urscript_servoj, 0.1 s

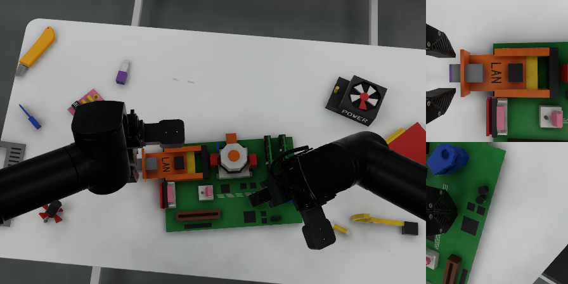R joints -62 -29 94 -79 73 -46 22, 368 -32 28, -1 34 -94, -50 81 30, 0. L joints -54 47 -83 -100 1 62 -53, 416 246 55, 1 0 -100, -99 -16 -1, 45. Camera 128 38 1158, 31 3 -95, 10 -99 0
servoj([-1.0827, -0.5131, 1.6358, -1.3862, 1.2819, -0.7976, 0.3771]) # right
rq_move(255) # right
servoj([-0.9404, 0.8157, -1.4481, -1.7513, 0.0197, 1.0855, -0.9218]) # left
rq_move(145) # left

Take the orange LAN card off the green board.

servoj([-1.0698, -0.5105, 1.6498, -1.3776, 1.2879, -0.7998, 0.3842]) # right
servoj([-0.9210, 0.7922, -1.4433, -1.7002, 0.0237, 1.0652, -0.9088]) # left
rq_move(146) # left
